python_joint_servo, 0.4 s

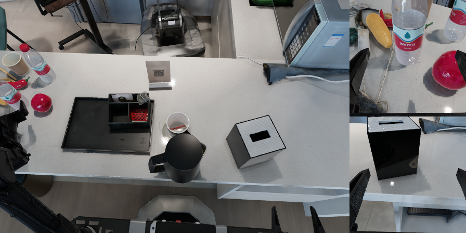R joints 1 0 -2 2 2 -1, 121 -323 163, 100 5 -4, 5 -100 2, 101. L joints 41 123 -48 -63 -10 2, 409 654 137, 82 52 -22, 53 -85 -2, 100. Camera 67 18 855, 44 2 -90, 6 -100 0
right.servo_j([0.014, 0.006, -0.034, 0.034, 0.029, -0.019])
right.gripper.move(0.101)
left.servo_j([0.714, 2.141, -0.840, -1.101, -0.167, 0.028])
left.gripper.move(0.100)

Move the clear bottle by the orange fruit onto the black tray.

left.servo_j([0.694, 2.200, -0.900, -1.109, -0.112, 0.004])
left.gripper.move(0.101)
